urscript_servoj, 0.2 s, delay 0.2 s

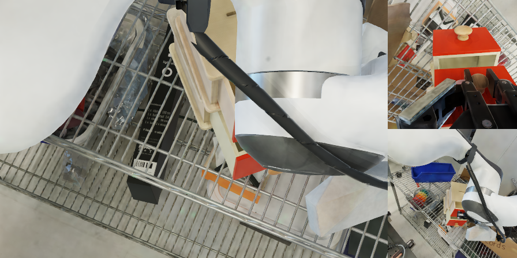R joints 22 53 -59 -98 71 108 -109, 625 -216 165, 16 31 -94, -72 68 11, 25. Camera 328 -244 888, 32 16 -93, 46 -89 0
servoj([0.3762, 0.9251, -1.0350, -1.7108, 1.2363, 1.8895, -1.9097])
rq_move(184)

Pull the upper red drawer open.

servoj([0.3582, 0.9291, -1.0311, -1.7086, 1.2327, 1.8803, -1.9328])
rq_move(255)
